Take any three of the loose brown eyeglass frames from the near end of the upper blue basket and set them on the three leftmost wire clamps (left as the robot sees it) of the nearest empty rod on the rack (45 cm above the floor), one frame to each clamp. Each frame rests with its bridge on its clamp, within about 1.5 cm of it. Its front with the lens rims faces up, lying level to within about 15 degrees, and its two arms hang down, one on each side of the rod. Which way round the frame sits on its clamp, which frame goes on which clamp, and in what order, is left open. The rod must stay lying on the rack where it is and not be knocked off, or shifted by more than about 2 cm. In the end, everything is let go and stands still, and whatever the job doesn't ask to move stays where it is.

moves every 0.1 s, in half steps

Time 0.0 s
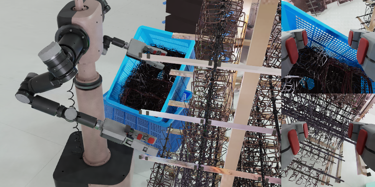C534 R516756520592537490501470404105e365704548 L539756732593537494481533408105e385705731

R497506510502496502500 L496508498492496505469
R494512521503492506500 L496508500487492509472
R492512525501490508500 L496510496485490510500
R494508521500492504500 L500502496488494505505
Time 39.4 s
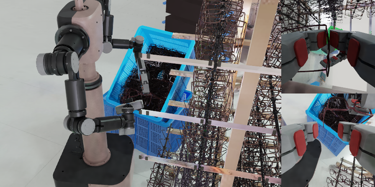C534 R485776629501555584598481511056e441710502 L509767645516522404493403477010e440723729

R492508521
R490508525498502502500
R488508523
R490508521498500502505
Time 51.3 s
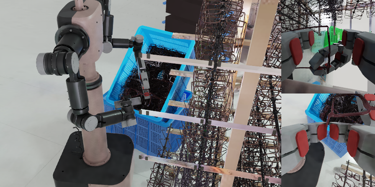C534 R481784645500559581599487510009e442718517 L509767648516522404492403476075e440723730

R509500491 L497496528
R507502491498504500500 L497496526
R511502491 L499496526502500502500
R509500491498504500500 L499496526
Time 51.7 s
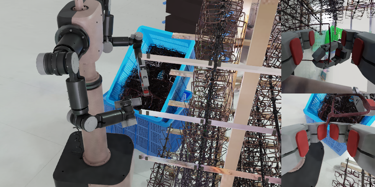C534 R483784642502560580599488506009e441717516 L509766654516524404494403475074e439724733

R511500489498506502500 L501500526506500503500
R515502484498506502500 L503502528513500507500
R517502484498506500500 L505502528513502507500
R517500484496506500500 L505504526513502507500
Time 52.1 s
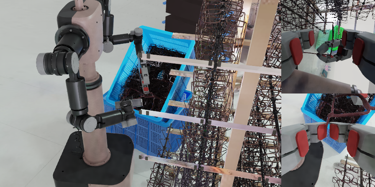C534 R486784639505561579599489502009e441716514 L509766660514532406499405467074e440723735

R516500482496506502500 L507504525515502509500
R518502482496508502500 L509504525515500511500
R518502482496508502500 L509504525517500510500
R515500486 L506504520513502507500
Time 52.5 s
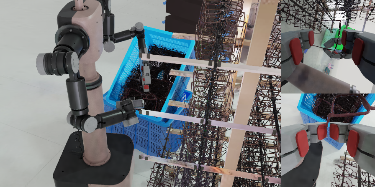C534 R489785636508563577600491498009e442715512 L510768665510543410506410457074e443723737

R515502486498506500500 L506504518513502509500
R518502482496508500500 L508506523517502512500
R518500480496508500500 L510506523517502510500
R513500487498506502500 L508504515513500507500
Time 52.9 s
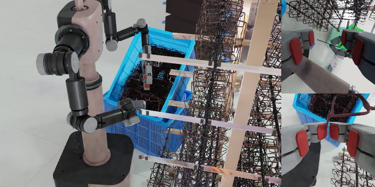C534 R493785633511565575599491493009e442714510 L511769670505554416513416447074e450722739

R513502487498504502500 L508504517513500507500
R518502482496506500500 L508506523517502510500
R520500482496508500500 L511506525519502512500
R513500489498506502500 L510504515513502507500
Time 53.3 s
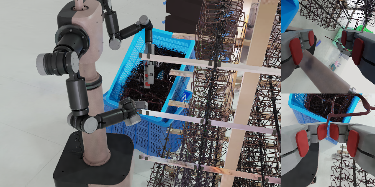C534 R497785629515567573599492488009e443713509 L513770675500565424519425437074e458720740

R513502487498506502500 L510504515511500505500
R518500482496508500500 L508506523515498509500
R520500480496508500500 L509506525517500508500
R513500487 L508504515513500505500
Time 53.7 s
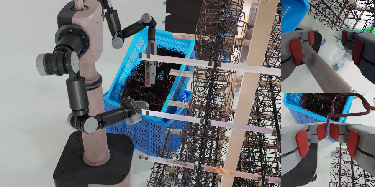C534 R500785626518568571598492483009e443713508 L515772679496572431523433429074e463717740

R513502487498504502500 L507504513513498505500
R518502482496508502500 L506506522515498507500
R522500482496508500500 L508506523515498505500
R513500489 L508504515510498503500
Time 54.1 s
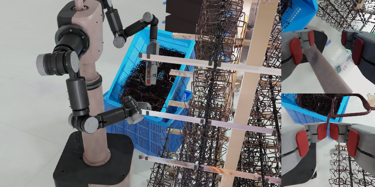C534 R504785622520570568597493478009e444712507 L516773683494579439527442423074e467715740

R513500487498506502500 L507504513510496501500
R518500482496508502500 L508506519514494501500
R520500480496508500500 L506508523516494500500
R513500487498506500500 L505504514510496501500
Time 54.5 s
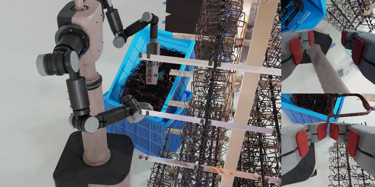C534 R507785619523572566596494473009e445711506 L517775688496585447531451419074e468715739

R513502489498506502500 L505504514510496499500
R519504484496508502500 L508508523514494499500
R520504482496508500500 L508508521514492499500
R517504484498506500500 L508506521516490496500
